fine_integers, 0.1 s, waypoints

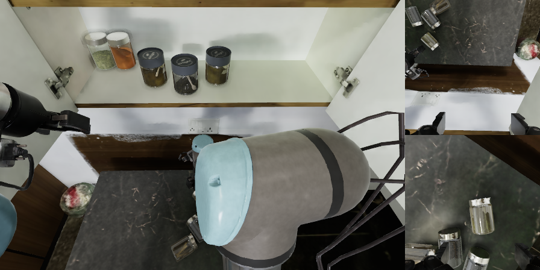R 479 -15 287, 0 0 -100, 55 -84 0, 88. L 375 299 785, 50 0 -87, -1 100 -1, 87. Camera 77 -2 1115, 65 -2 -76, -2 -100 1
47861,-1482,28686,-30092,-8999,-42,8760,37488,29929,78467,-111,26215,-52,8696

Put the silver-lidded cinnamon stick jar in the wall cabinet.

49398,-2711,16867,-29612,-10451,-3,8760,37489,29929,78469,-111,26215,-52,8696
